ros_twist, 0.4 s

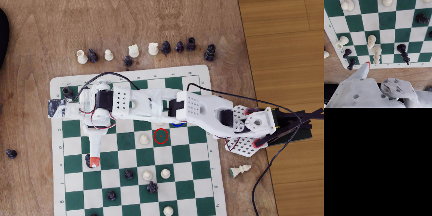R 289 -60 89, 25 -8 -97, 18 98 -3, 114. Camera 197 206 1074, -5 -26 -96, -98 19 0

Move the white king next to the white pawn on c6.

twist: {linear: {x: 0.011, y: -0.002, z: -0.013}, angular: {x: 0.00, y: -0.02, z: 0.00}}
gripper: {position: 0.042}
